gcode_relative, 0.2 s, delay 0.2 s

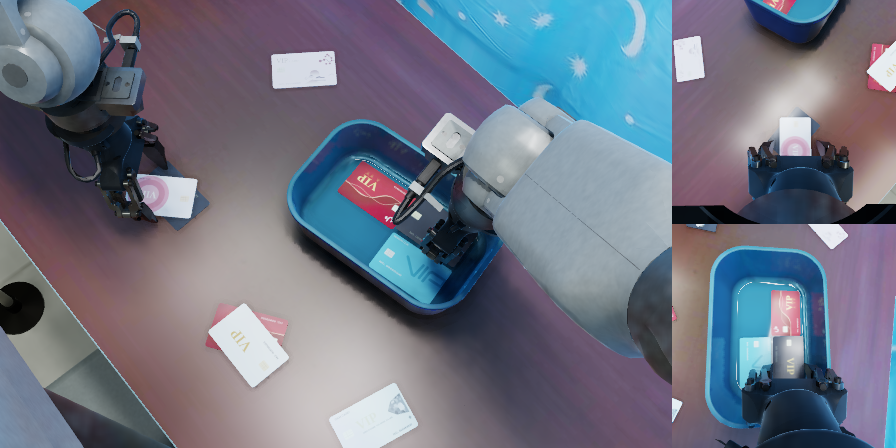R 483 -66 27, 6 19 -98, 97 21 10, 55. L 254 205 14, 12 -13 -98, -71 -71 0, 74. Camera 174 -230 846, 24 29 -93, 76 -65 0

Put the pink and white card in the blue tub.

T1 G91 G1 X0.6 Y-0.9 Z-0.1 A0.0 B0.0 C0.0 S67.9
T2 G91 G1 X0.3 Y0.1 Z0.2 A0.1 B0.1 C0.0 S44.9
